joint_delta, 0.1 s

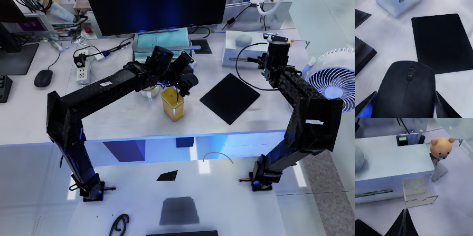R joints -9 87 56 -2 10 8, 443 -395 152, 77 -30 -56, -36 -93 1, 0. L joints -42 103 84 -24 9 12, 356 -54 158, 39 -60 -70, -84 -55 1, 63. Camera -157 -8 826, 47 -1 -88, -6 -100 -2

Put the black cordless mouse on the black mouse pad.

R500500500500500500500 L489502510523497489484
